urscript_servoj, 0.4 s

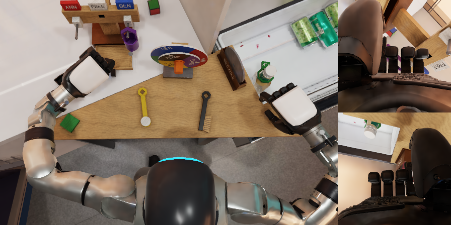R joints 19 -59 -45 10 -26 -68 14, 244 -257 78, 16 57 -81, 73 48 49, 32, tips -64 77 186, -70 126 191, -56 85 122, -74 95 116, -93 101 109. L joints -48 86 -66 27 57 -18 65, 387 227 66, 66 -30 -69, -16 84 -52, 15, tips -24 -78 193, -25 -114 197, -29 -83 134, -49 -87 131, -70 -93 128. Camera 81 27 878, 18 0 -98, -1 -100 0
servoj([0.3344, -1.0359, -0.7894, 0.1716, -0.4567, -1.1917, 0.2488]) # right
rq_move(174) # right
set_thumb([-0.064, 0.077, 0.186]) # right
set_index([-0.070, 0.126, 0.191]) # right
set_middle([-0.056, 0.085, 0.122]) # right
set_ring([-0.074, 0.095, 0.116]) # right
set_little([-0.093, 0.101, 0.109]) # right
servoj([-0.8456, 1.5031, -1.1591, 0.4766, 0.9962, -0.3087, 1.1412]) # left
rq_move(215) # left
set_thumb([-0.024, -0.078, 0.193]) # left
set_index([-0.025, -0.114, 0.197]) # left
set_middle([-0.029, -0.083, 0.134]) # left
set_ring([-0.049, -0.087, 0.131]) # left
set_little([-0.070, -0.093, 0.128]) # left

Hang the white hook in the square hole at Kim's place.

rq_move(162) # right
servoj([-0.8406, 1.5088, -1.1452, 0.4679, 0.9891, -0.2952, 1.1393]) # left
rq_move(255) # left
set_index([-0.025, -0.115, 0.197]) # left
